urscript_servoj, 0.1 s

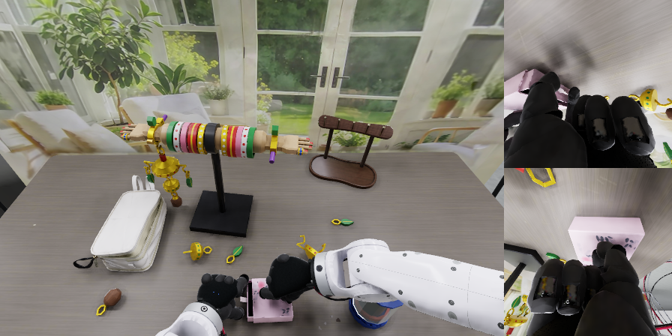R joints -40 -40 -4 -93 -61 -21 -10, 341 -67 38, -22 14 -97, -50 -86 -1, 0, tips -5 -148 198, 1 -144 188, -10 -117 108, 4 -115 106, 15 -113 97. L joints 103 -69 -50 -103 84 22 -16, 339 19 17, 3 -46 -89, 100 6 0, 26, tips -15 140 197, -4 161 185, -8 129 111, 4 125 96, 20 119 86. Camera 87 -21 690, 73 2 -68, 2 -100 -1
servoj([-0.7005, -0.7010, -0.0706, -1.6174, -1.0651, -0.3705, -0.1677]) # right
rq_move(255) # right
set_thumb([-0.005, -0.148, 0.198]) # right
set_index([0.001, -0.144, 0.188]) # right
set_middle([-0.010, -0.117, 0.108]) # right
set_ring([0.004, -0.115, 0.106]) # right
set_little([0.015, -0.113, 0.097]) # right
servoj([1.7967, -1.1995, -0.8699, -1.7982, 1.4654, 0.3898, -0.2841]) # left
rq_move(185) # left
set_thumb([-0.015, 0.140, 0.197]) # left
set_index([-0.004, 0.161, 0.185]) # left
set_middle([-0.008, 0.129, 0.111]) # left
set_ring([0.004, 0.125, 0.096]) # left
set_little([0.020, 0.119, 0.086]) # left

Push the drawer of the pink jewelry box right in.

servoj([-0.7030, -0.7024, -0.0737, -1.6151, -1.0674, -0.3692, -0.1642]) # right
set_little([0.015, -0.113, 0.096]) # right
servoj([1.7860, -1.2136, -0.8618, -1.7897, 1.4745, 0.3946, -0.2913]) # left
rq_move(189) # left
set_ring([0.004, 0.125, 0.097]) # left
